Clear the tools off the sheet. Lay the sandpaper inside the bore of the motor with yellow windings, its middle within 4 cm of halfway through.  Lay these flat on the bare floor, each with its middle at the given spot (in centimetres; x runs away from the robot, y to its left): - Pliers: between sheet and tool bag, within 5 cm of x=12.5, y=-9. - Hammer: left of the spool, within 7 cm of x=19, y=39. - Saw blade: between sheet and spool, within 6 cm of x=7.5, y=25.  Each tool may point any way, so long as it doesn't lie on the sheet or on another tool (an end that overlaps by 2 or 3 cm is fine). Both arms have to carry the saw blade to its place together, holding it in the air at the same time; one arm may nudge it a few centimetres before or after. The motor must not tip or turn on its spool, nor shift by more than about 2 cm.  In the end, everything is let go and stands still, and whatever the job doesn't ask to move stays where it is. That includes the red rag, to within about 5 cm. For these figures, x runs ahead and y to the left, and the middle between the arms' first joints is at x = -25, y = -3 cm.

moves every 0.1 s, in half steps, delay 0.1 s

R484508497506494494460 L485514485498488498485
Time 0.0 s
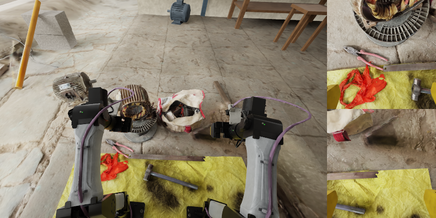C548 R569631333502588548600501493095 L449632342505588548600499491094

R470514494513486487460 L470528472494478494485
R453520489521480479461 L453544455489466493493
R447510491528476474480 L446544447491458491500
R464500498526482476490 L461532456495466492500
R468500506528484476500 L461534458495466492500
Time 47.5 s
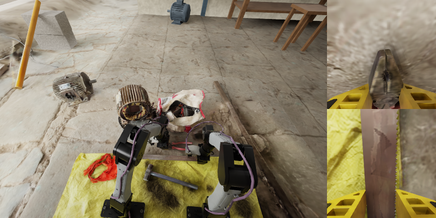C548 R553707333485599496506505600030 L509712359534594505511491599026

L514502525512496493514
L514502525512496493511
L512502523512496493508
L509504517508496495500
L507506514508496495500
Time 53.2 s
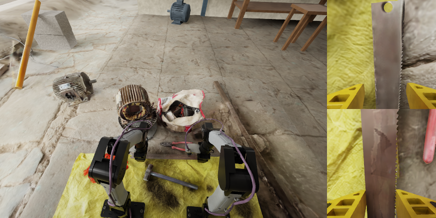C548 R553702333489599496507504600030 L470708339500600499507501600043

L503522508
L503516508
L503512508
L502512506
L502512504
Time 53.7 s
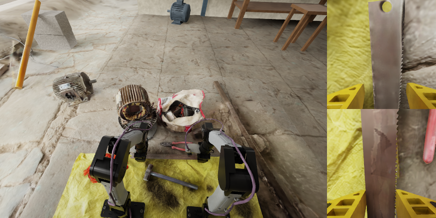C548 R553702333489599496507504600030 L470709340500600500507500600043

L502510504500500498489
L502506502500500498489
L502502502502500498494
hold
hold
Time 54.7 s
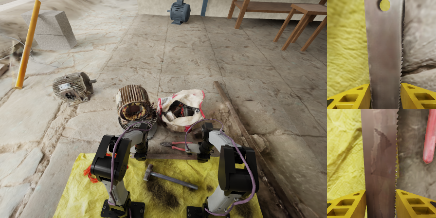C548 R553702333489599496507504600030 L470711340501600500507500600030

L500498500500500500493
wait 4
R487496513508498503490 L485476513510498505470
R474488528519498509490 L470456526521498511490
R451490541527496512490 L447444540529496514490
R433496549531496514490 L429444545531496516490
R423506549529498516490 L419452545529498516490
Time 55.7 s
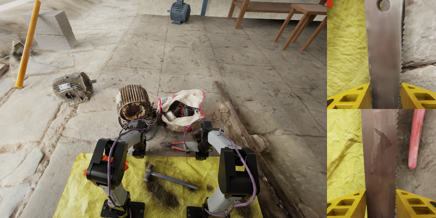C548 R548699338486599507505494600030 L465704344497599511505489599030

R444512534521498511490 L442470532521498513490
R442512528517500509490 L439478524517498511490
R431514525513498509490 L431482521515498509490
R415514524511498509490 L413480520513498511490
R437514520509500507490 L435482516511498509490
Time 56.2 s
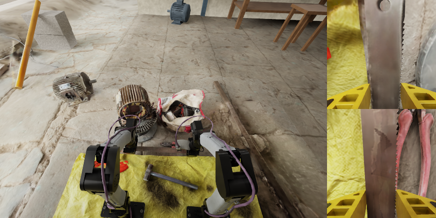C548 R534699343481597516505485599030 L451700348492598520505480598030

R435518516505500508490 L433488514507500510490
R427520515503500508490 L425490513505498508490
R409522514503498508490 L409490512505498510490
R433518516502500506490 L431490517505500508490
R435516518 L433488520505500508490
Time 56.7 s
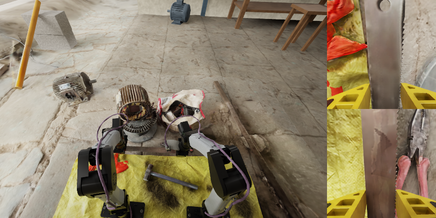C548 R521701343478596516504485599030 L438699347489597520504481598030

R429514521502502506490 L427488525505502508490
R413518520 L409490524503500508490
R435518516 L431492521502502506490
R435520516498502504490 L433498522500502506490
R431522519494500502490 L427502521496500504490
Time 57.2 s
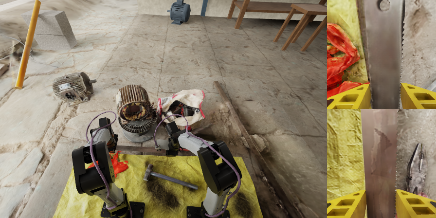C548 R507702344476596515505486599030 L424699349487597519505481598030

R421524521492500503490 L417504522494500504490
R419530519486500501490 L417516524488500503490
R431534515484502499490 L427524521486502501490
R441536512482502497490 L435528518484502501490
R462530505486502499490 L458518509488502501490
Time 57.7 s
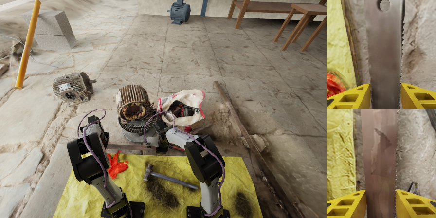C548 R493705348476597510504491600030 L410702353487598514504487599030

R476528504484500497490 L470520506486500501490
R482528503482500497490 L478522507484500499490
R482532507482500497490 L477526512484500499490
R484534501484502497490 L480524505484500501490
R490532497486500499490 L486520499488500501490
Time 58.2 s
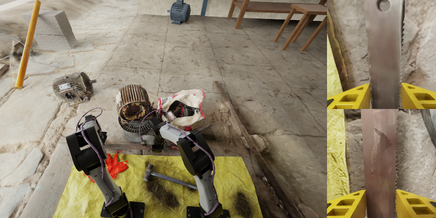C548 R488707351480598502504499600030 L405708356491599506504494600030

R492530499488500499490 L488516499490500503490
R494532500490500501490 L488516501492500503490
R494534502492500501490 L490518505492500503490
R494534504492502501490 L490518507494500502490
R494532504492502501490 L490514507494500502490
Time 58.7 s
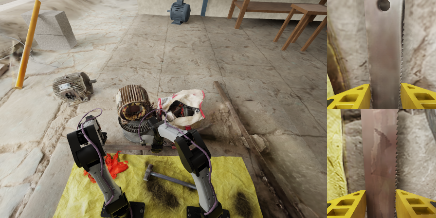C548 R488709351481598499504502600030 L404711356492600503504497600030

R496528504494500502490 L492508505496500504490
R498526502 L494506502
R498524500 L494506502
R498526500 L494506502
R498524500 L494506502
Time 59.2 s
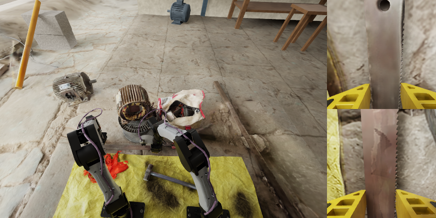C548 R487710352481598498504502600030 L404711356492600502504498600030

R498522500 L496506502
R500516498 L498504502
R502510498 L500504502
R504506500
R504504498
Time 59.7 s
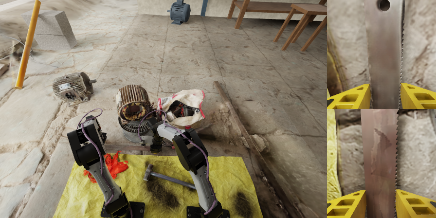C548 R486712352479598496503504600030 L403712356490599501504500600030

R504504500
R504504500
R504502500
R504502498
R504502498
R504502498
R504502498
R504502498
R504502498
R504502498
R504502498
R504502498
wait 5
R502500498500502498514 L500500502500500500514
R502500498500502498511 L500500500500500500512
R502500498500500498508 L498500500500500500510
hold
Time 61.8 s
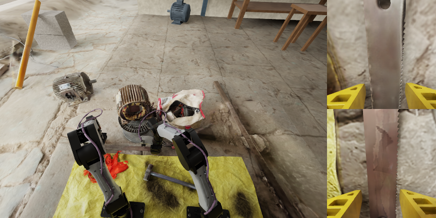C548 R487712351480598496504505600041 L403712356490600500504500600041

hold
hold
R502490494 L500482502500500500505
R503480488 L500468502500500500505
R514460475 L504436494500508500500
R523440460 L507408484498516500500
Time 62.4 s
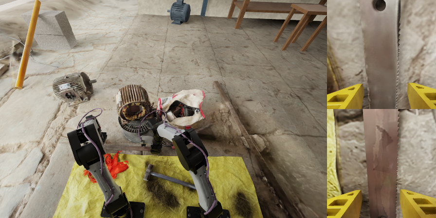C548 R488712351482598496504504600041 L402711357491600502504499600045

R529416458 L514404471498526500500
R528396464502500506500 L516404467500534502500
R524390474505500510500 L518420463500538502500
R534396476503502508500 L521438455496540500500
R550408473500504504500 L527450448494542498500
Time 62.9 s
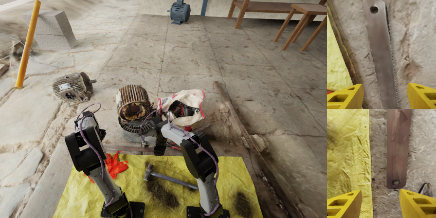C548 R494700344484599496505504600041 L404700355490599505520497598045

R556416472498506502500 L525450450494542498500
R564426470498508498500 L523446452496542500500
R570432469500512496500 L521444453498540500500
R576438469500514494500 L523448452498540500500
R580444471499516492500 L525452452496540500500
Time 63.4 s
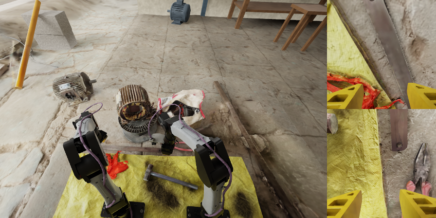C548 R508688339488599496514506599041 L408692349492599506545498589045

R580448473501518490500 L527456454496542500500
R580452473499520490500 L529460456496542500500
R582454471499520490500 L533464460496542500500
R582454472499522490500 L538468461496542498500
R582456471501522490500 L540472463496540498500
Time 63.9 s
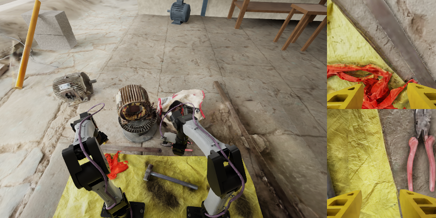C548 R525681336497600496528505596041 L412688343493600507564500577045

R582454471501522490500 L544476467496542498500
R582456471501522488500 L548476469496542500500
R580456471499522488500 L548478471496542500500
R576460471499520490500 L552476468496548500500
R574460471499518490500 L556476464496552498500
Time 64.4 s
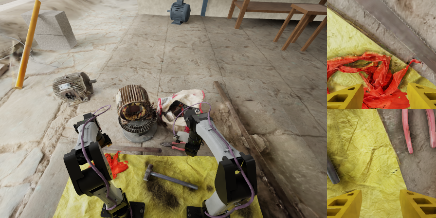C548 R542675332506600494544503590041 L419687340494600506581501558045

R547466479502512494500 L560476462494556498500
R521472485 L562476462494558498500
R501478492 L562478462494560498500
R496480496506498506500 L561480460494560498500
R494480498508498505500 L561480458494560498500
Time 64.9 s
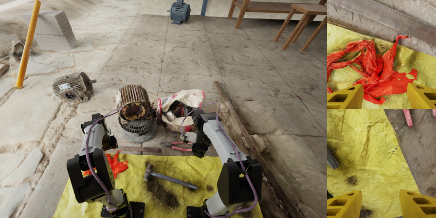C548 R549674330510599491549503587041 L430685337497600505596502527045

R494480498508498505500 L561480458494558498500
R494482498506498506500 L561480458494558498500
R496490498 L559482458494558498500
R496496500 L559482458494558498500
R494498502 L557482458494558496500
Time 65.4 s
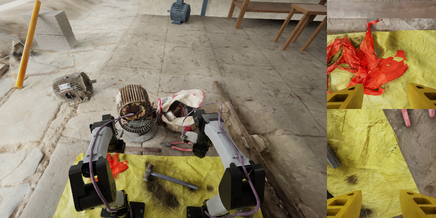C548 R549671329509599494549501587041 L441683333498600503600502490045

R496498504 L557484456494558496500
R496498504 L555486456494558498500
L555490454494558498506
L551492457494558498506
L549494455496556498500
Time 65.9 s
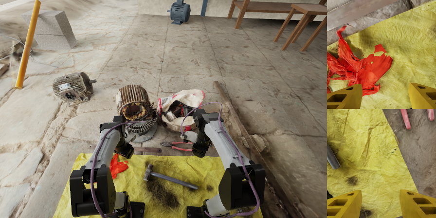C548 R548671329508600494548501587041 L452682329499600501589501455051

L547496457496556498500
L547496457496558498500
L545498459498558498500
L545500459498556498500
L543502459498556498500
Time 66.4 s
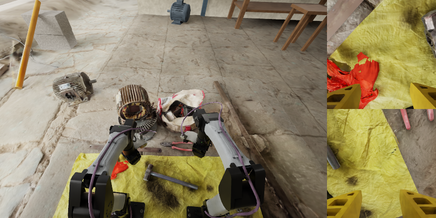C548 R548671329508600494548501587041 L461684324499600499567500426051

L544502463500556498500
L544502465500556498500
L544502467502556498500
L542500471502556498500
L542502471502556498500
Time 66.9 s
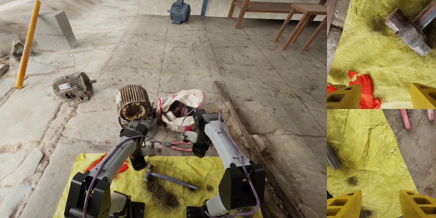C548 R548671329508600494548501587041 L471686319498600498537499407051

L540502471502556496500
L540504469502556498500
L540504469502556498500
L542502471502556498500
L540504473500556498500
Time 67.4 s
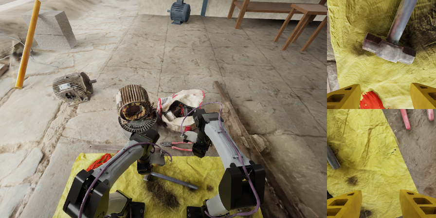C548 R548671329508600494548501587041 L480687315499600500501500400051

L540520473500550498500
L538536475498542498500
L535542478498532498500
L525530486500522498500
L522524493502514496500
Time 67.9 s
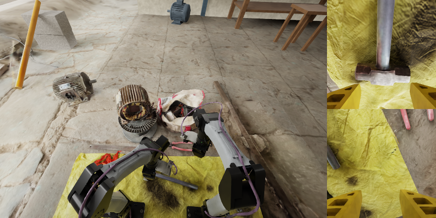C548 R548671329508600494548501587041 L488694311498600499475498403051

L516522493502508496500
L511522491
L509520489
L509516491
L507514489
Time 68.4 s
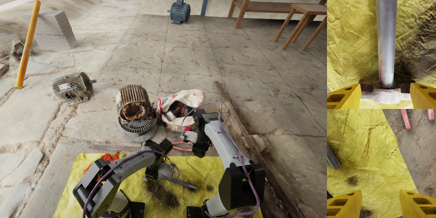C548 R548671329508600494548501587041 L490698312499600500471500404051

L505514490
L505514490
L501510490
L499504488
L497498488
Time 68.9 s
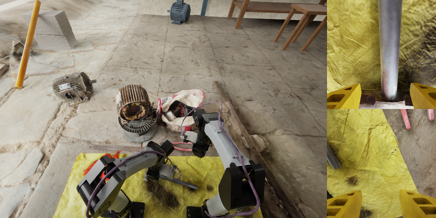C548 R548671329508600494548501587041 L492701312499600501471500404051

L497498488
L495498486
L495496486
L495496488
L497494492
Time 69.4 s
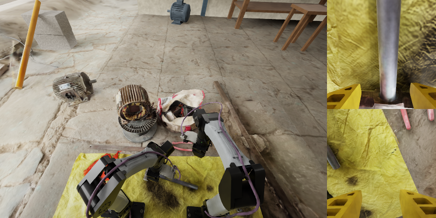C548 R548671329508600494548501587041 L492702311499600500471500404051

L498494494
L498496494
L498498494
L498500496
hold
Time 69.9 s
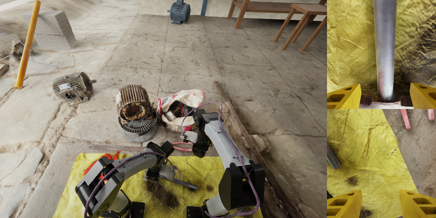C548 R548671329508600494548501587041 L492701310500600500472500404051

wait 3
L500508500
L498520500
L500524500
L504526506
L509528509
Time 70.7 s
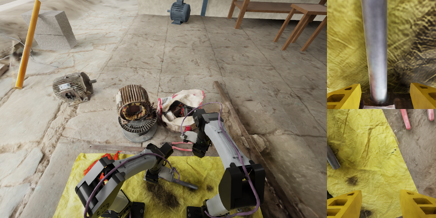C548 R548671329508600494548501587041 L490703309498600499472498404051

L509534509502502498500
L509536507
L509530509
L511526509
L511524511
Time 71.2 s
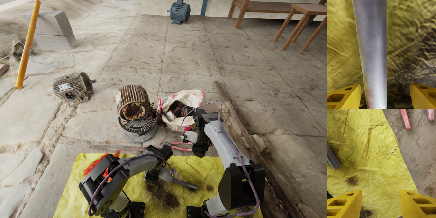C548 R548671329508600494548501587041 L490708309498600498472498404051

L509524509
L509522507
L507516508502502498489
L507514508502502498489
L507514508502502500493
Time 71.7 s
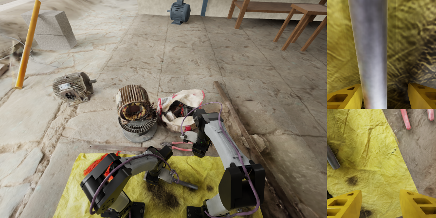C548 R548671329508600494548501587041 L490709308498600497472496404041

L507514514
L507514514
L507514514
L507514514506502500485
L507514514506502500485
L507514512504502500492
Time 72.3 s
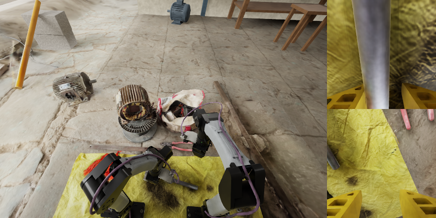C548 R548671329508600494548501587041 L491709309499600498472498404026

L503514508
L502514506
L500514504
L500514504502502502484
L500514504502502502484
L500512504500502502492
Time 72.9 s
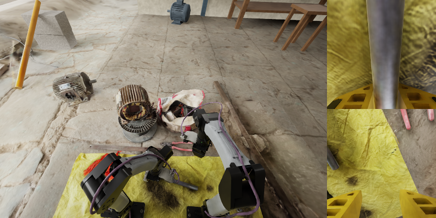C548 R548671329508600494548501587041 L491709310500600499472499404019

L500510502500502502493
L500510502500502502493
L500510502500502502493
L500510502
L500510502
L500510502
L500512502
L500500500500500500490
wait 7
L482470505
L466440508500498500490
L441430512500490500490
